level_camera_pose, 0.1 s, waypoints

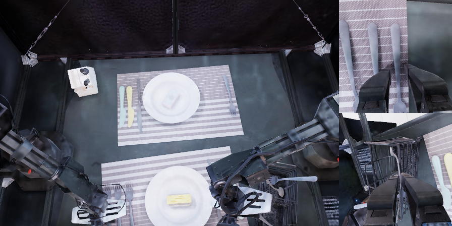R 211 768 72, 54 80 -26, -79 59 16, 2. L -207 919 67, 5 96 -27, -99 1 -13, 17. Camera 933, -2 90 43, 100 2 0
R553692268554580474421559516002 L448730267505596473401501487017

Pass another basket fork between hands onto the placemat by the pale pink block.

R555690268555579473421559514000 L446731267503597475401500488018
